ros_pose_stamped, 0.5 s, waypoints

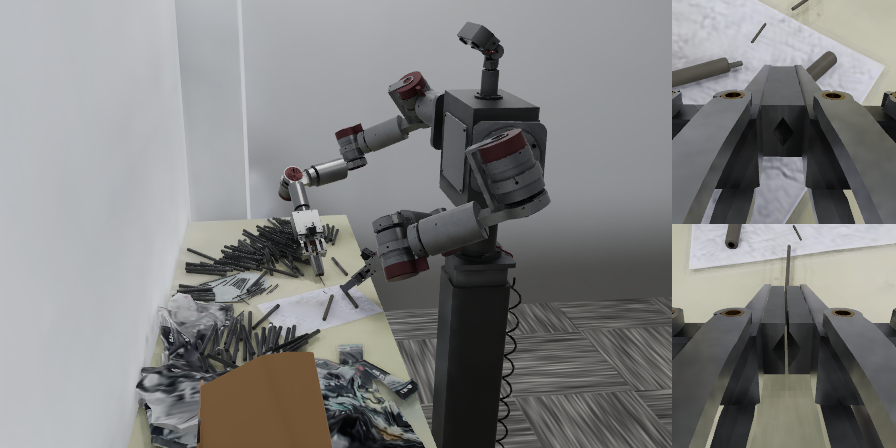R 370 -151 29, -16 77 -61, 98 21 0, 1. L 299 -35 28, 59 -39 -70, -55 -84 0, 0. Camera 516 1714 856, -10 -93 -34, -99 11 0
right_pose: {position: {x: 0.3701, y: -0.1511, z: 0.0285}, orientation: {x: -0.565, y: -0.698, z: -0.277, w: 0.342}}
right_gripper: {position: 0.0012}
left_pose: {position: {x: 0.2991, y: -0.0345, z: 0.0285}, orientation: {x: 0.884, y: -0.264, z: 0.370, w: 0.112}}
left_gripper: {position: 0.0000}

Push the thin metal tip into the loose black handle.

right_pose: {position: {x: 0.3655, y: -0.1531, z: 0.0308}, orientation: {x: -0.565, y: -0.697, z: -0.279, w: 0.342}}
right_gripper: {position: 0.0004}
left_pose: {position: {x: 0.2991, y: -0.0344, z: 0.0285}, orientation: {x: 0.884, y: -0.264, z: 0.370, w: 0.112}}
